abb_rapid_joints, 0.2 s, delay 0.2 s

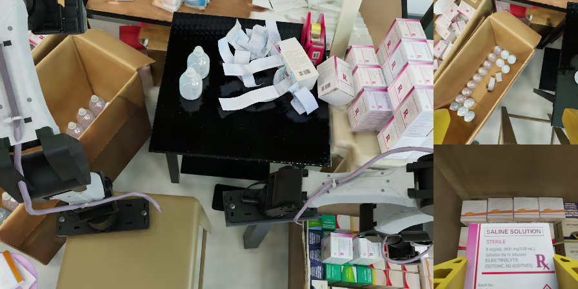R joints -104 149 42 62 -4 -5, -85 -580 -155, -11 -70 -70, -99 14 1, 60. L joints 13 78 99 -83 6 12, 279 231 321, 48 1 -88, 0 -100 -1, 94. Camera -248 -9 895, 42 -7 -91, -9 -100 4
T_ROB_R: MoveAbsJ [-104.0,149.1,42.0,62.2,-3.6,-5.1], vmax, fine, tool0;
T_ROB_R: g_MoveTo 59.6;
T_ROB_L: MoveAbsJ [12.8,77.6,98.9,-83.2,6.4,11.6], vmax, fine, tool0;
T_ROB_L: g_MoveTo 94.0;

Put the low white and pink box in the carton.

T_ROB_R: MoveAbsJ [-104.9,153.3,46.2,65.6,-3.2,-6.1], vmax, fine, tool0;
T_ROB_R: g_MoveTo 53.0;
